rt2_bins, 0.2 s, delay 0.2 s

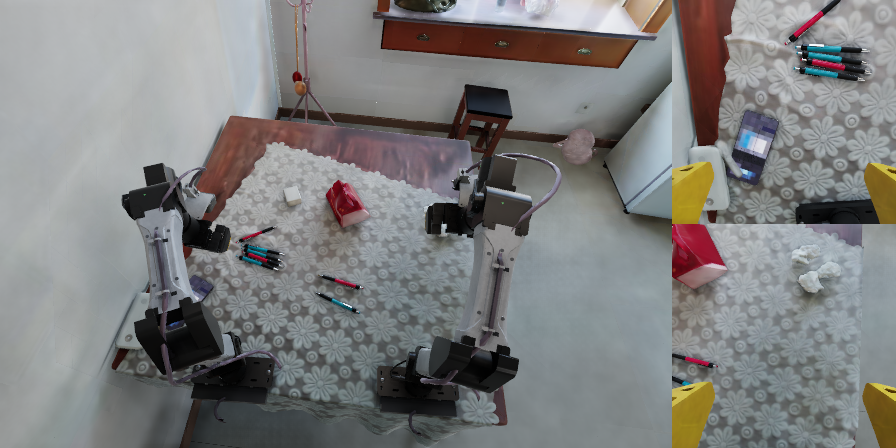R 277 -274 322, 49 -1 -87, 0 -100 2, 94. L 243 316 240, 28 -1 -96, -11 -99 -2, 94. Camera -190 -15 968, 57 1 -82, 6 -100 3

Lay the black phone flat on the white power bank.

0 128 128 128 128 128 128 0 122 139 109 130 138 118 0
